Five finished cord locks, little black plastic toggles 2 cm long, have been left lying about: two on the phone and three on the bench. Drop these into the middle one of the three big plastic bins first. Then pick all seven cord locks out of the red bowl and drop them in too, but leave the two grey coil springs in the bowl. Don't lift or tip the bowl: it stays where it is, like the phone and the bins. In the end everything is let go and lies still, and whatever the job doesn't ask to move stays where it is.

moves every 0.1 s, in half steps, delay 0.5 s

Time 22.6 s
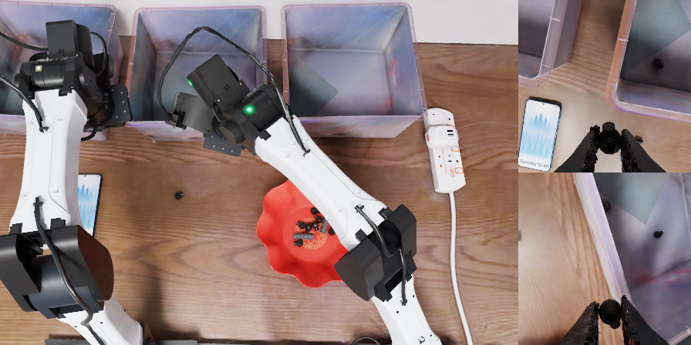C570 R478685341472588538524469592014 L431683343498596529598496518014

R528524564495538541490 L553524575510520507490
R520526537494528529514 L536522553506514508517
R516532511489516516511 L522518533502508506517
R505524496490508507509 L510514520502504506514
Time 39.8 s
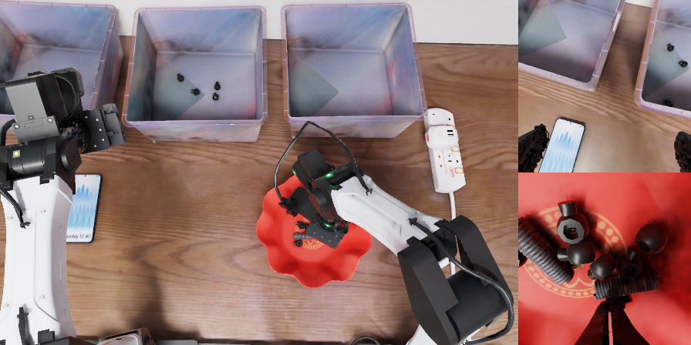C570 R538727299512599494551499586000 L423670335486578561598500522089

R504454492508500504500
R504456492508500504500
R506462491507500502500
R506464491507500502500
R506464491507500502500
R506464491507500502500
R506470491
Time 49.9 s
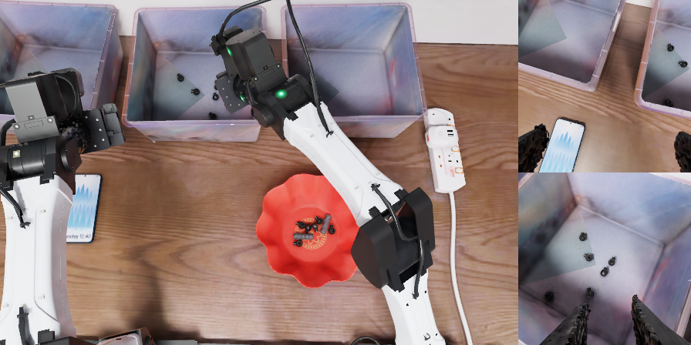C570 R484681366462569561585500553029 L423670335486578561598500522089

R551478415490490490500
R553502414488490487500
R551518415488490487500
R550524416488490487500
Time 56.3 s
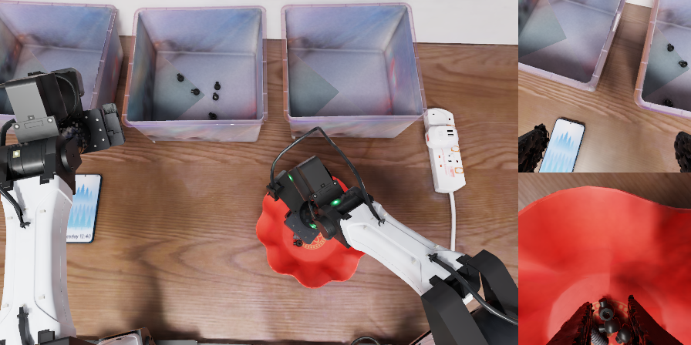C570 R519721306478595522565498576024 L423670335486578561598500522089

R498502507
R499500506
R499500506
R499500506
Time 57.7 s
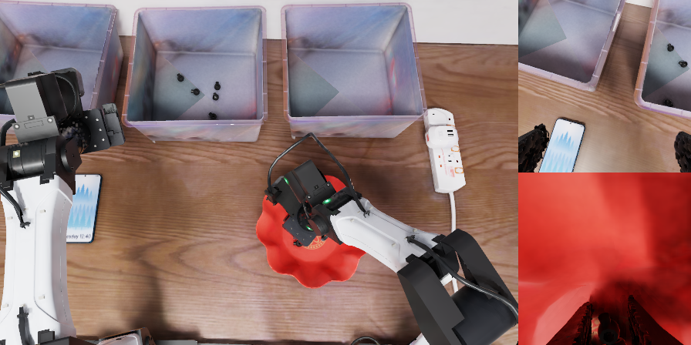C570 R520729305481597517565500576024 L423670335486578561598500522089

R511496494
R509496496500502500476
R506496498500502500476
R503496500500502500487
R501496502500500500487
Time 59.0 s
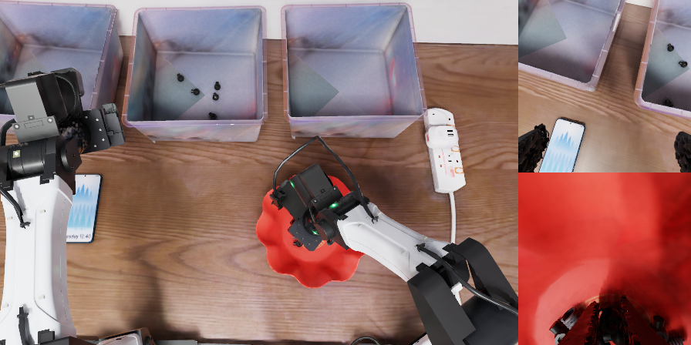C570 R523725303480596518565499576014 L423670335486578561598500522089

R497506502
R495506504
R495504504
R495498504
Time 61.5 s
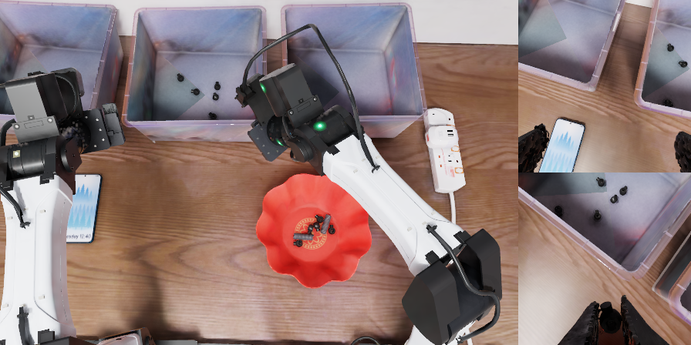C570 R499683341465582545575496566014 L423670335486578561598500522089

R460512574511516514490
R461516571510516513490
R476512548506514508519
R489506526504510505519
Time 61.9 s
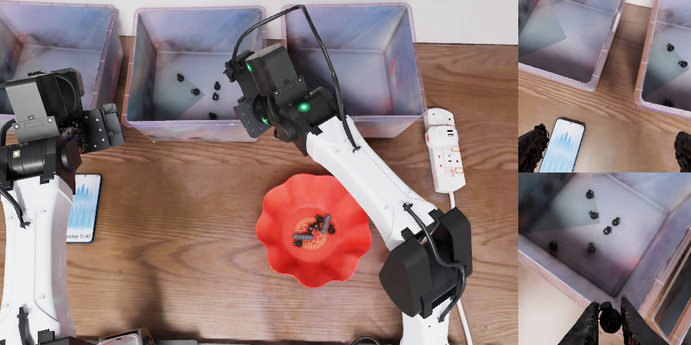C570 R492681353462577552579498561014 L423670335486578561598500522089

R497498510502508503515
R496490508504508502500
R496494505503508500500
R498496507503506500500
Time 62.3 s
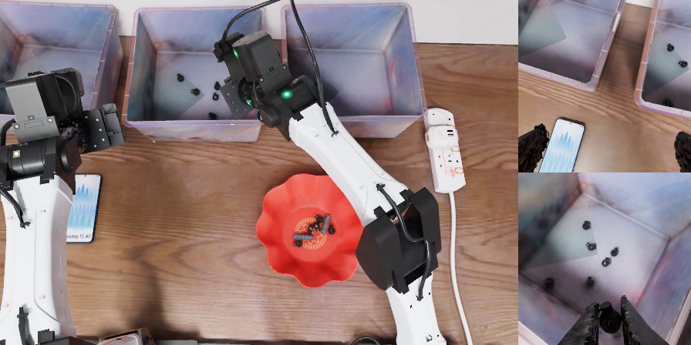C570 R485684365460571557582500557015 L423670335486578561598500522089

R513488480491510502500
R524478455481514501500
R531468435477516502500
R531440427482518506500
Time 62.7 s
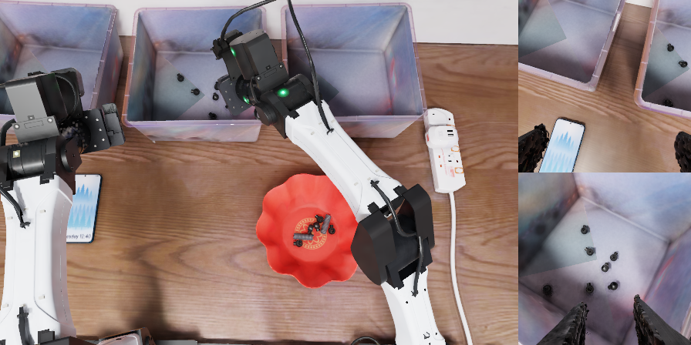C570 R485684366460571558583501556032 L423670335486578561598500522089

R531430420483518507500
R530444413482518506500
R531472410480518503500
R534494408476520501500
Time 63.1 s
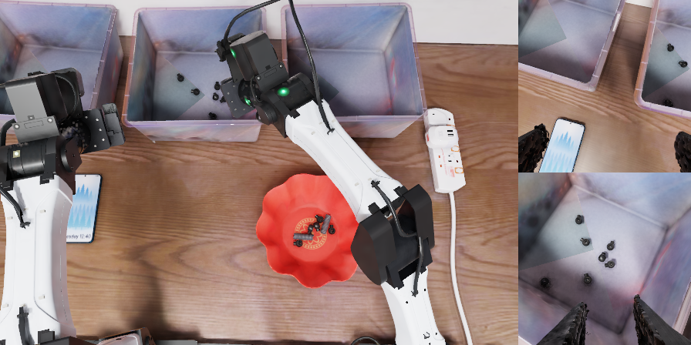C570 R488687364465576555586503551032 L423670335486578561598500522089

R534506408476520501500
R533508411478520501500
R535512412480520500500
R535516412480520500500
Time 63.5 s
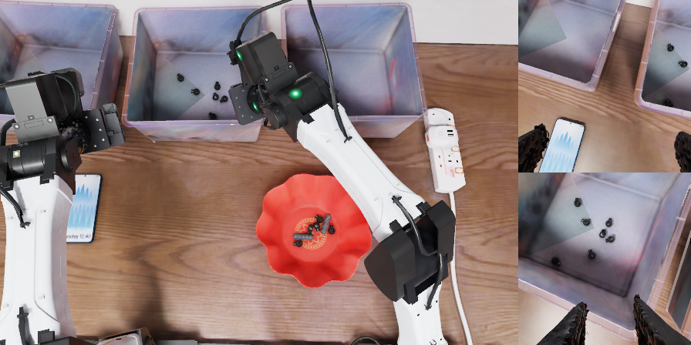C570 R493680353468581550590510542032 L423670335486578561598500522089

R534524415480520500500
R535528417479520498500
R535532419480520497500
R536534421480520497500
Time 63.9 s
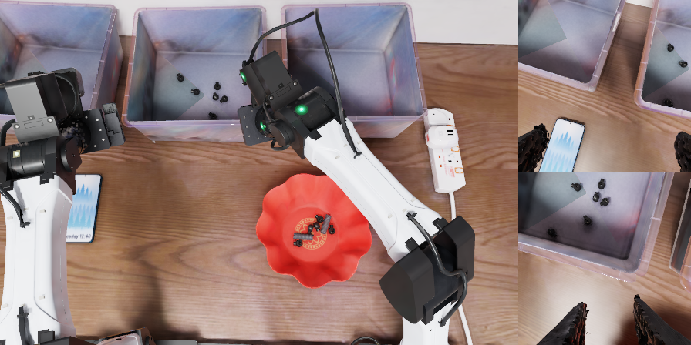C570 R498683341473587541594514531032 L423670335486578561598500522089

R536536421482518499500
R536538424483518497500
R531538425483518497500
R528540427484518499500
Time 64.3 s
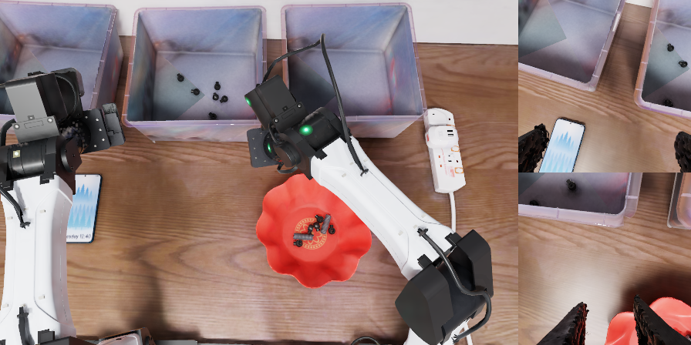C570 R503689330478592534597516519032 L423670335486578561598500522089

R529540429484520499500
R531540427484520499500
R530542426486520498500
R530542426485518496500
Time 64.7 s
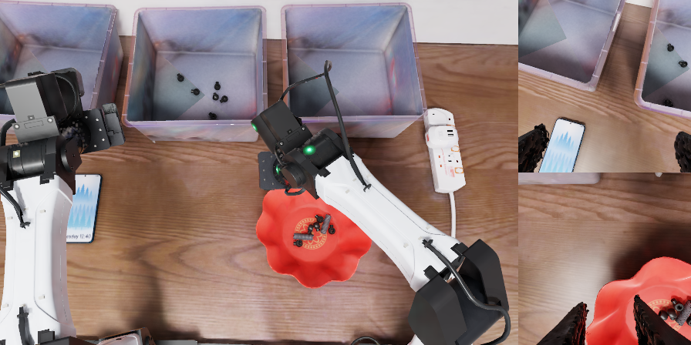C570 R508697319484595525599515508032 L423670335486578561598500522089

R528540430485518496500
R525534439486516498500
R520526446490514500500
R512512459494508502500
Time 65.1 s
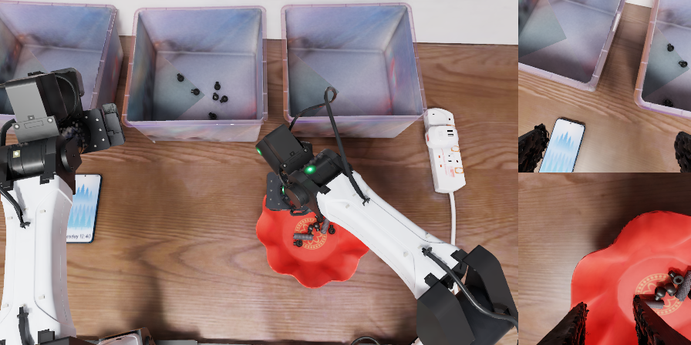C570 R513704311488597519599513498032 L423670335486578561598500522089

R510508463494506502500
R510508463494506502500
R511510462493504500500
R510510463494504499500
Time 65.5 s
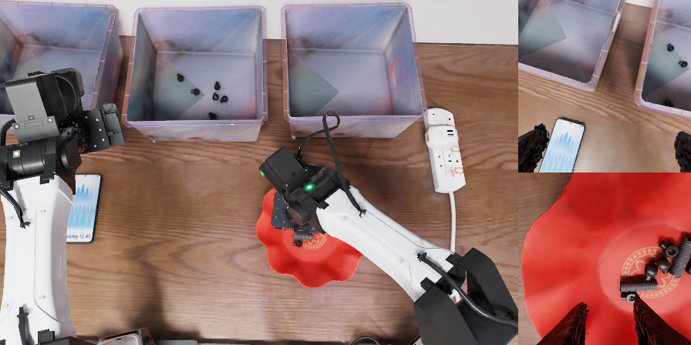C570 R517713301494599511599508486032 L423670335486578561598500522089

R508508467
R509508466496502501500
R509508466494502502500
R509506468
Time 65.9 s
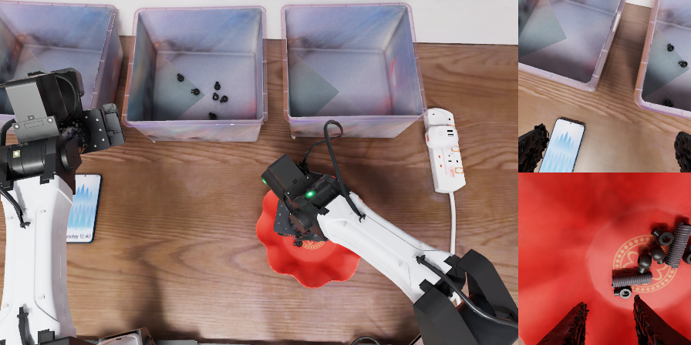C570 R519715299495599510598507482032 L423670335486578561598500522089

R507502472
R505498476
R503496478
R502496479
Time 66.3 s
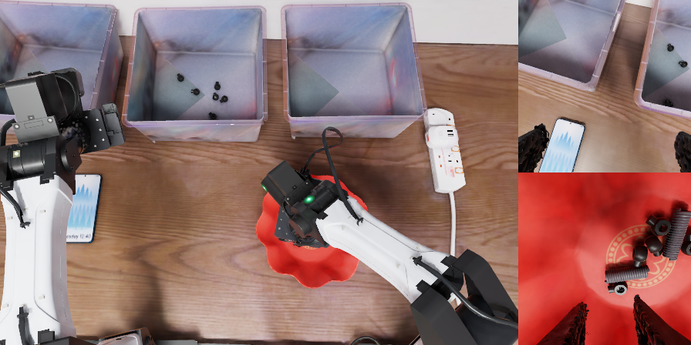C570 R520717296496600507598505479032 L423670335486578561598500522089

R503496480
R503496480
R503496483
R502498489
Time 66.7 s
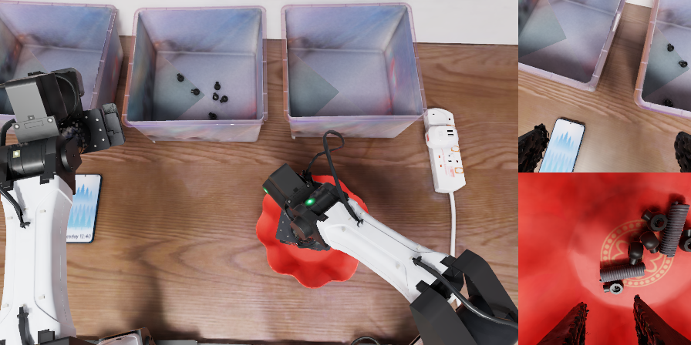C570 R521718295497600506597505477032 L423670335486578561598500522089

R501500494
hold
hold
hold
R500526497495510496500
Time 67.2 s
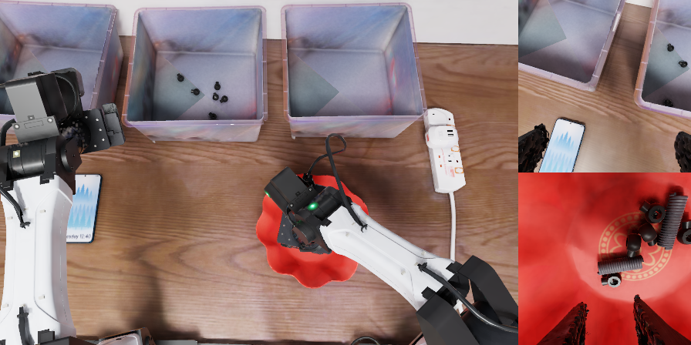C570 R521718293495600506597506478032 L423670335486578561598500522089

R500550497490516493500
R500562497488516491500
R505566494486510488500
R504550495490506490500
R503540498492504493500
R500526500496502495500
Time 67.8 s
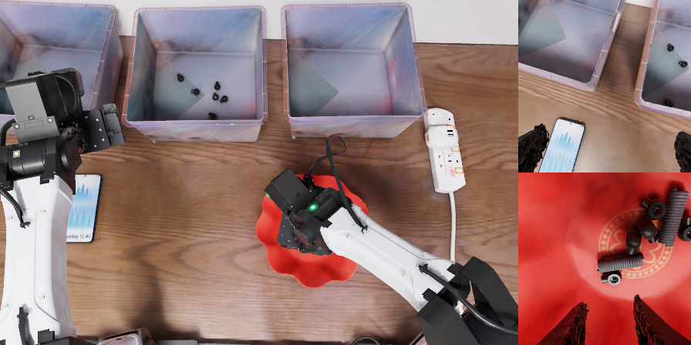C570 R521718293495600506597506477032 L423670335486578561598500522089

R500518500
R500516500
R503516500
R503516500
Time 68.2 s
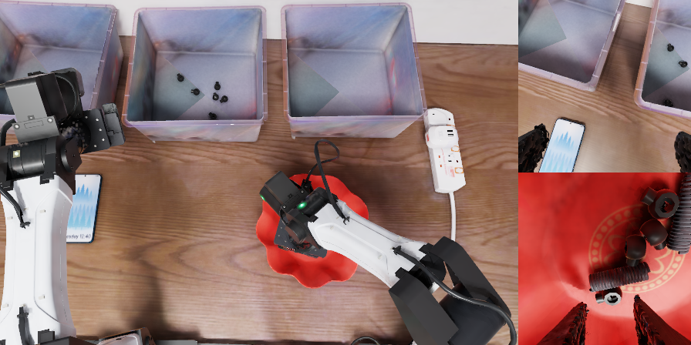C570 R521726292499600501596501472032 L423670335486578561598500522089

R503516500
R503512500
R500506503
R500502503500500500468
R498500504500500500468
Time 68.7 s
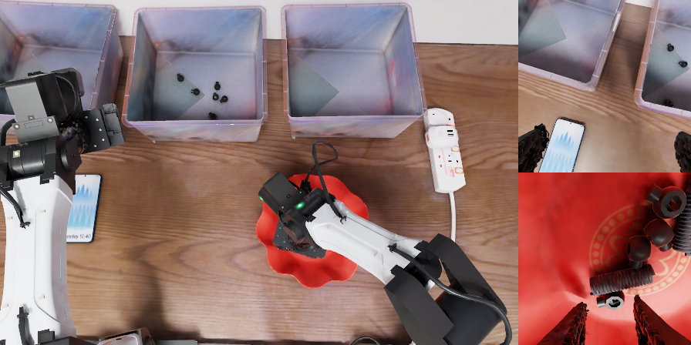C570 R521727292500600500596500471032 L423670335486578561598500522089

R498498504500500500481
R498498504500500500481
R498498504501500502481
R498450504509500508490
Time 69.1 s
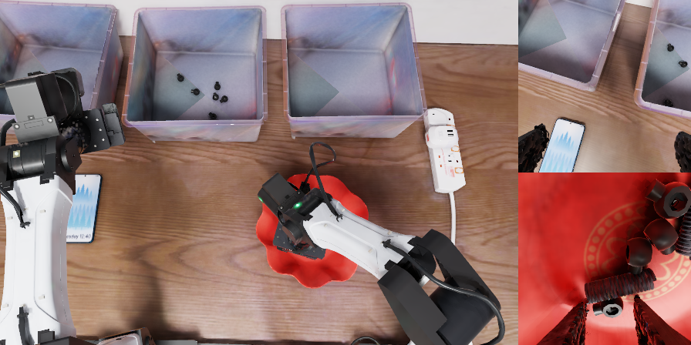C570 R521729291501600499596499471026 L423670335486578561598500522089

R496400505516500515490
R495404506518500514490
R493432510515500514490
R496474505506500505490
R501486502
R503486500
R501488502
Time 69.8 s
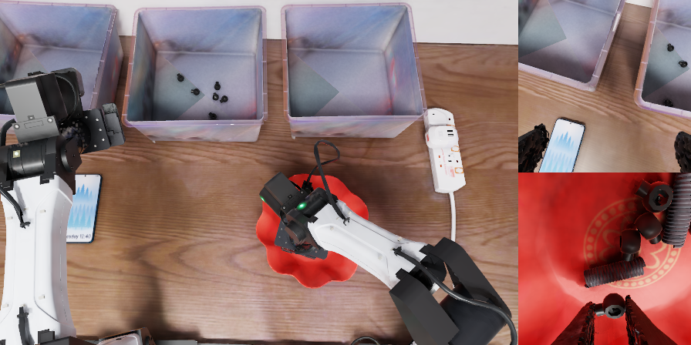C570 R521723291499600502596502471020 L423670335486578561598500522089

R500486503
R500488503
R500490503
R500494503
hold
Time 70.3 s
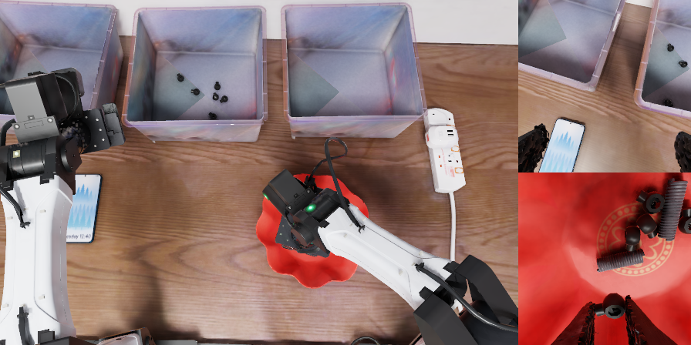C570 R520719292495600505596506471020 L423670335486578561598500522089

hold
hold
R482476536511492504490
R462452573522482509490
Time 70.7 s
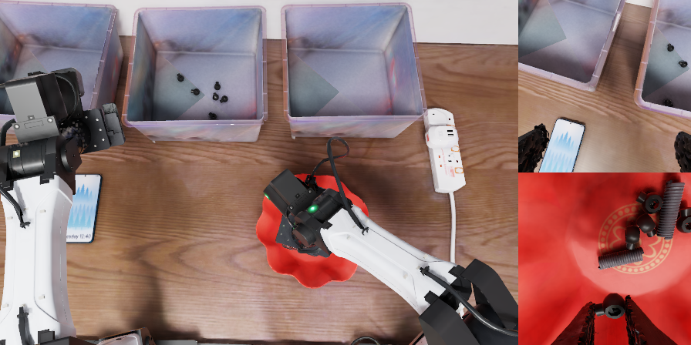C570 R520717292495600506596507471020 L423670335486578561598500522089

R448432601530476510490
R452434607532472506490
R457444604528472501490
R460450601526472498490
R460448601526474498490
R462446603526474498490
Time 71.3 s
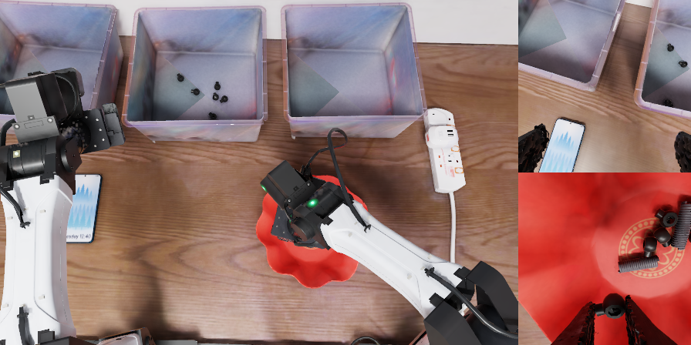C570 R516711298489599513596514476020 L423670335486578561598500522089

R461450606528474497490
R458454608528472497490
R464472596524476495490
R470486584521478495490
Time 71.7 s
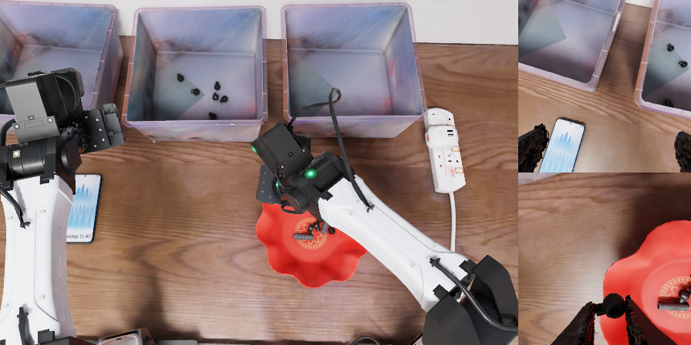C570 R506696316480594529597523492020 L423670335486578561598500522089

R473500577520480493490
R471504579521480495490
R469512583522482496490
R470518584520482497490
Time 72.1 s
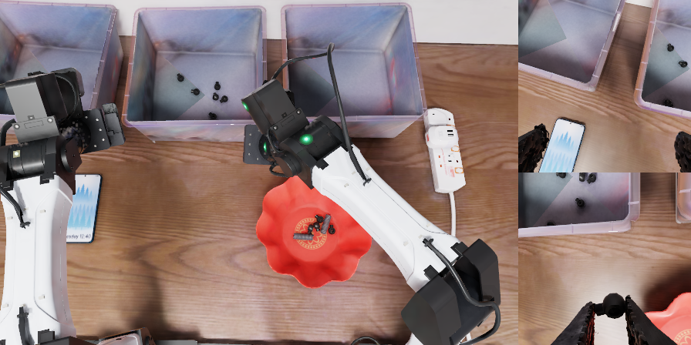C570 R498683333472586542596527508020 L423670335486578561598500522089

R469528585519484496490
R467534584519484496490
R465538581519484496490
R467540579519482496490
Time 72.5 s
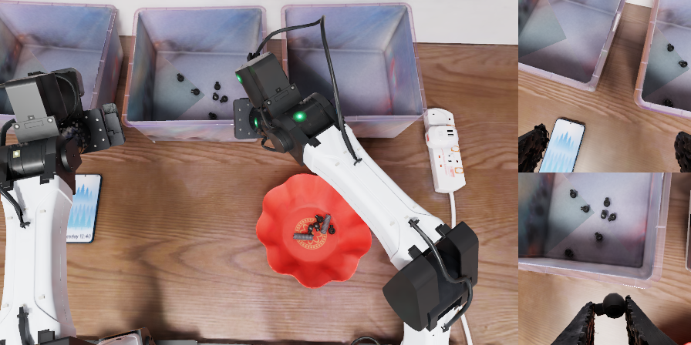C570 R493678345468580550595525520020 L423670335486578561598500522089

R479536555512488496514
R490534530504490495513
R495528514500494497511
R493524510
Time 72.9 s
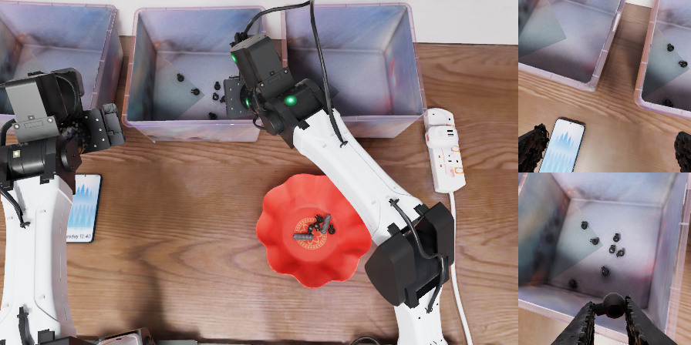C570 R488677359464573558593523529020 L423670335486578561598500522089

R494528509
R496530508
R514518485484506499500
R531502462474514499500
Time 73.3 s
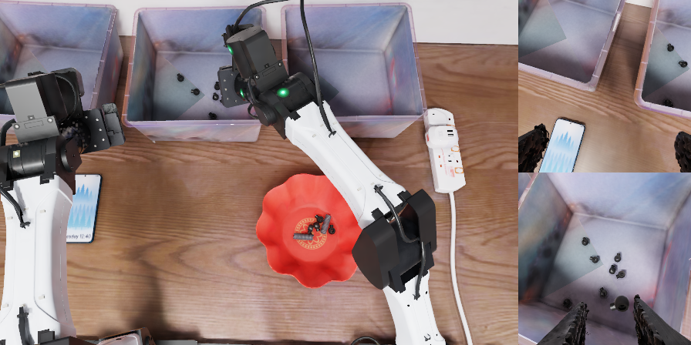C570 R485679366462569562592519535032 L423670335486578561598500522089

R544482445470524503500
R546456441473532507500
R548438437476538511500
R549426434478542511500
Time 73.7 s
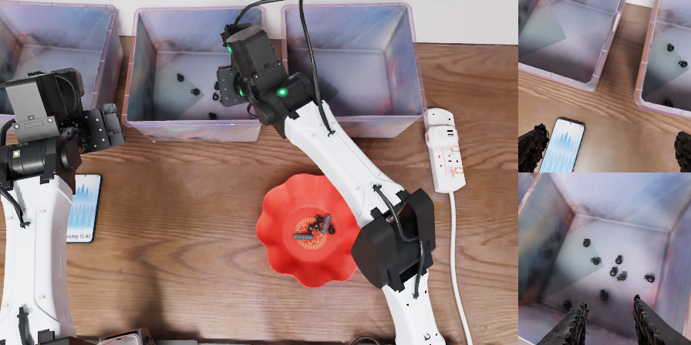C570 R485680366462570561591518536032 L423670335486578561598500522089

R547436436480546510500
R547456436480548507500
R547480436482548503500
R552502432480546500500
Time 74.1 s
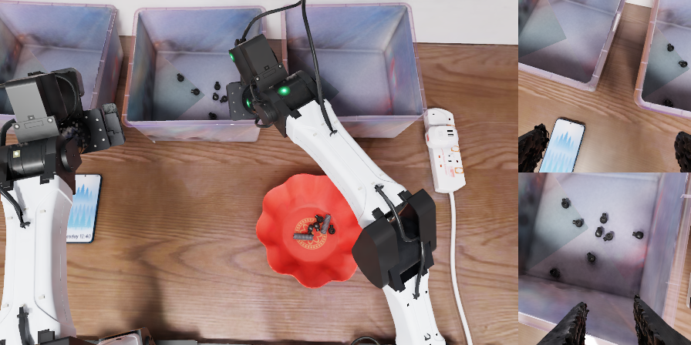C570 R492687356471584547595520524032 L423670335486578561598500522089

R552522429482544499500
R548532427483540497500
R545534430488538497500
R540530433492534499500
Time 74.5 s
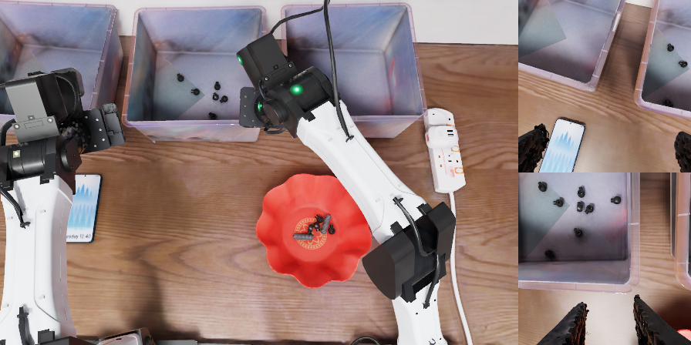C570 R499682346478590539597523501032 L423670335486578561598500522089

R540530433494532499500
R542532432495532496500
R541534430495530496500
R539536431495530496500
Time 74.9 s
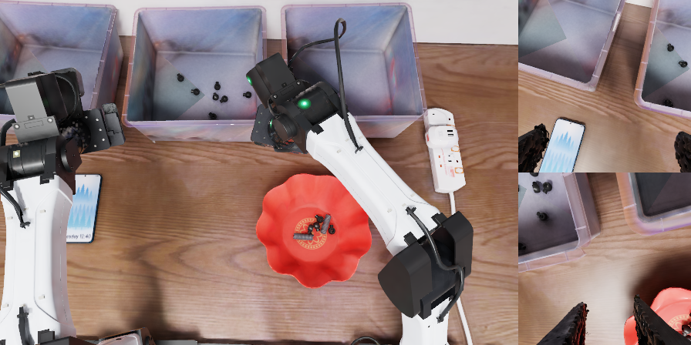C570 R507689336487594531596520480032 L423670335486578561598500522089

R542538432495530496500
R542538432496530495500
R541538430496530495500
R541538430496530495500
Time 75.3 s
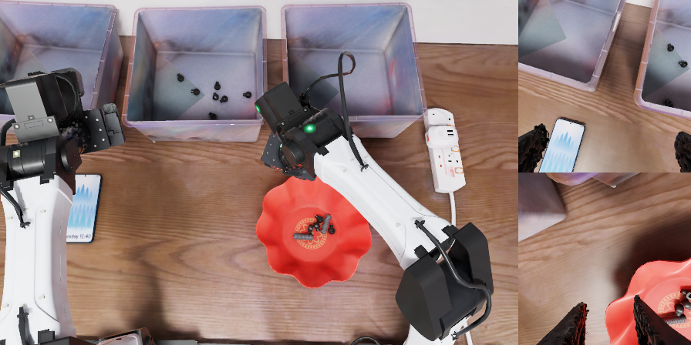C570 R513697326492596526592517465032 L423670335486578561598500522089

R529522451499524496500
R528520457499522496500
R526518458502520496500
R530522453501520494500
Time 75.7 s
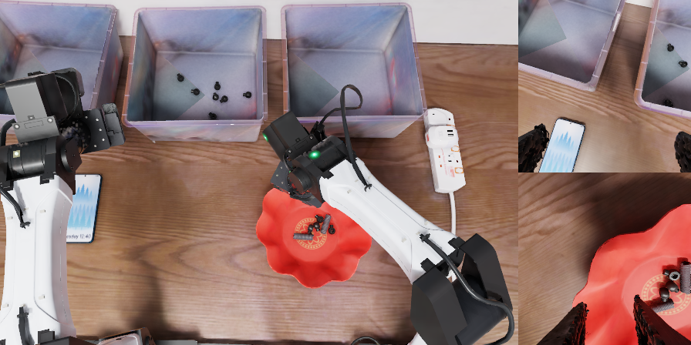C570 R519705316496598521587514453032 L423670335486578561598500522089

R521512465501516494500
R519508471502514496500
R520508473504514495500
R520510470504512495500
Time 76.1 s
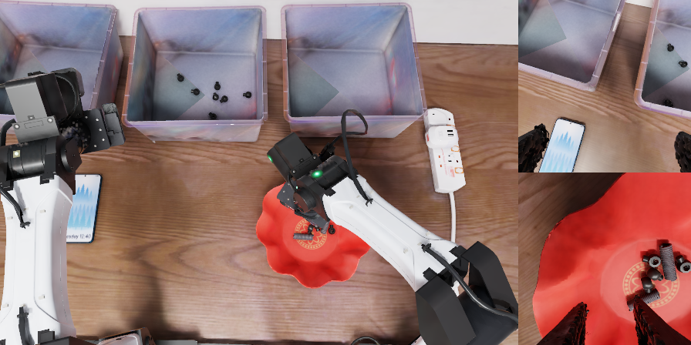C570 R522710310499598518582511444032 L423670335486578561598500522089

R518508474504510495500
R518506477504510495500
R518506477504510495500
R518506477504510495500
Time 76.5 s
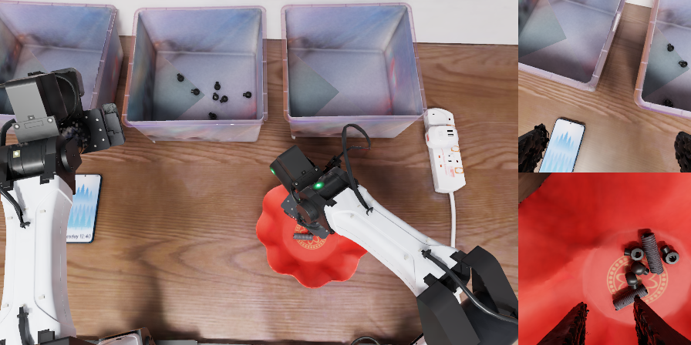C570 R525714304501599516578509438032 L423670335486578561598500522089

R516504478504508495500
R515500484505506496500
R512496486505504496500
R512494489505504496500
